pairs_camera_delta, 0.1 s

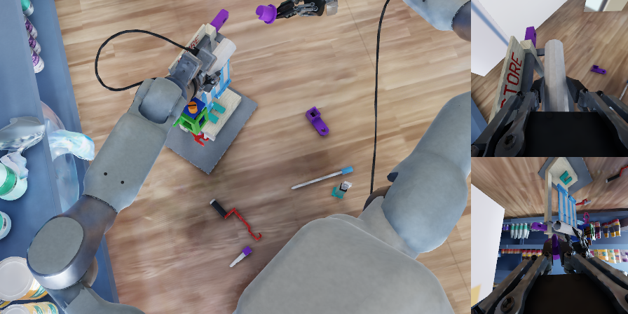R 101 -354 1137, -84 27 47, 18 96 -23, 12. L -62 -231 1177, 30 -41 86, 82 57 -2, 43. Camera 1433, 0 -27 -96

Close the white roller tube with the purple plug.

R: position x=-15 y=-3 z=+10 rotation rx=+4.8 ry=+3.1 rz=-8.2 grip=-12 | L: grip=-43
